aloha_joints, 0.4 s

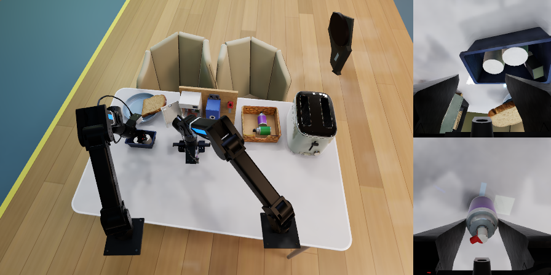R joints 42 153 116 -49 1 -137, 385 40 64, 1 0 -100, -8 -100 0, 47. L joints 13 141 87 -24 25 35, 464 294 99, 25 -35 -90, 47 86 -20, 64. Camera -191 -28 1101, 54 0 -84, -4 -100 -3
[0.230, 2.465, 1.518, -0.414, 0.444, 0.614, 0.76, 0.726, 2.668, 2.025, -0.854, 0.011, -2.392, 0.56]

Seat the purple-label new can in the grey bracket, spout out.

[0.189, 2.398, 1.237, -0.054, 0.592, 0.631, 0.82, 0.725, 2.666, 2.021, -0.858, 0.005, -2.406, 0.83]
